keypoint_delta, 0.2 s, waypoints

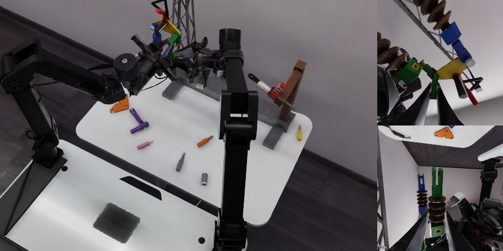R -40 958 918, -93 26 28, -29 0 -96, 30. L -48 886 917, 56 -10 82, -67 -63 38, 12. Camera 1233, 0 82 57, 100 0 0

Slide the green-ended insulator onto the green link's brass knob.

R502499502491502472508502530 L500500500508508496492493505
